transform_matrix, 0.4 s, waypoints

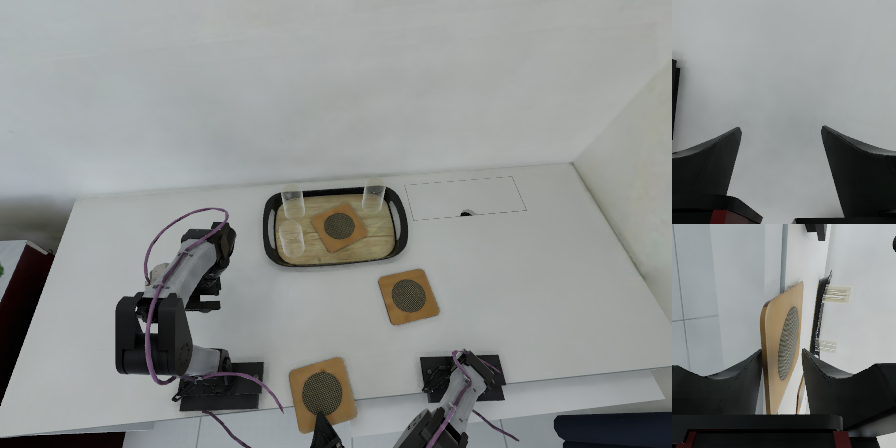R -102 60 14, 78 55 -29, 29 9 95, 41. L 199 371 91, -17 59 -79, 97 26 -1, 86. Camera -105 34 962, 51 -3 -86, -3 -100 1
right matrix: -0.548 0.293 0.783 -0.102 0.832 0.089 0.548 0.060 0.091 0.952 -0.293 0.014; gripper: 0.041
left matrix: -0.199 0.966 -0.165 0.199 0.764 0.258 0.592 0.371 0.614 -0.009 -0.789 0.091; gripper: 0.086

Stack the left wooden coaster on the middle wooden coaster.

right matrix: -0.547 0.301 0.781 -0.102 0.832 0.092 0.547 0.060 0.093 0.949 -0.300 0.035; gripper: 0.003
left matrix: -0.201 0.965 -0.166 0.199 0.764 0.260 0.590 0.371 0.613 -0.008 -0.790 0.091; gripper: 0.087
